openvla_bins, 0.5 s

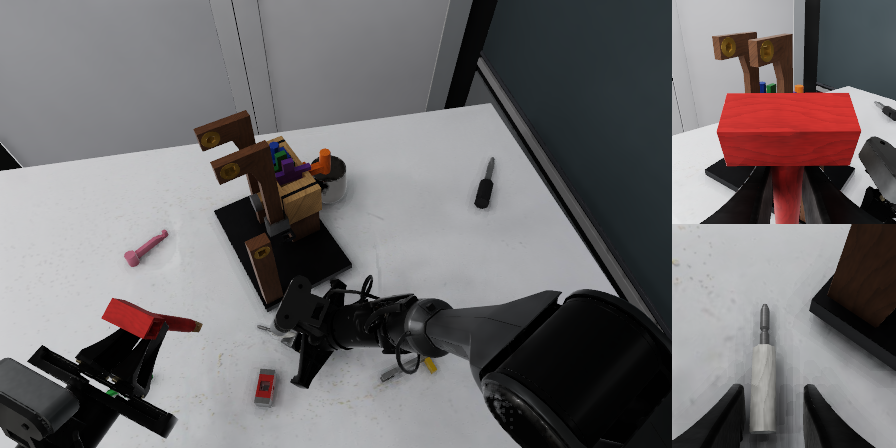R -67 172 650, -62 25 74, 34 -77 54, 28. L -203 113 443, 40 -72 57, 91 33 -23, 16. Camera 646, 0 -58 -81

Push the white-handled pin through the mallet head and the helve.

128 128 128 128 128 128 70 128 128 128 128 128 128 0
